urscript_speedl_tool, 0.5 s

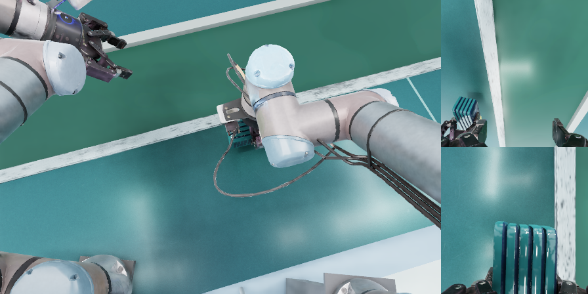R 59 688 332, -3 99 11, -26 -11 96, 63. L -229 513 428, 62 77 17, -26 0 96, 81. Camera 765, -3 92 38, 100 3 0

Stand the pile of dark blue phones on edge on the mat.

speedl(in_tool([0.000, -0.001, 0.037, 0.01, 0.00, 0.00]), a=5) # right
rq_move(138) # right
speedl(in_tool([0.000, 0.000, 0.000, 0.00, 0.00, 0.00]), a=5) # left
rq_move(22) # left
